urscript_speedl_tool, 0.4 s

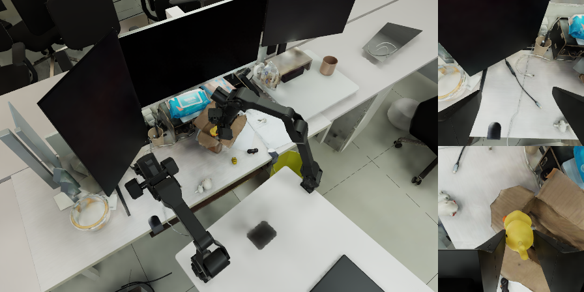R -6 1018 812, -41 91 7, -8 -11 99, 29. L -262 930 527, -45 66 60, 80 -2 61, 85. Camera 1230, 0 82 57, 100 0 0

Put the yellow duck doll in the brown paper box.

speedl(in_tool([-0.018, 0.037, 0.038, 0.04, -0.02, 0.23]), a=5) # right
rq_move(188) # right
speedl(in_tool([0.000, 0.000, 0.000, 0.00, 0.00, 0.00]), a=5) # left
rq_move(2) # left
